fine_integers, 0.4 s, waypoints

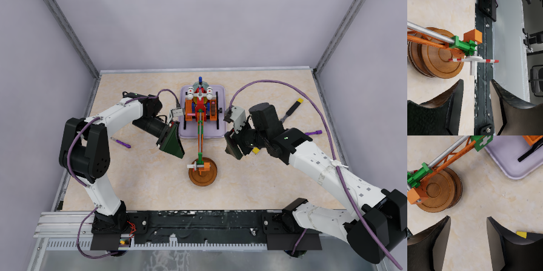R 236 -97 163, 39 64 -66, 80 -59 -11, 50. L 215 79 150, -38 -87 -33, -65 -1 76, 36. Camera -114 -18 855, 49 2 -87, 0 -100 -2
23568,-9743,16251,-22706,-10707,-9401,4990,21543,7942,14967,16539,-9478,1510,3591

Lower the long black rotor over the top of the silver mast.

26608,-14605,14131,-26350,-5966,-9263,5032,21489,8022,14826,16587,-9574,1466,3588
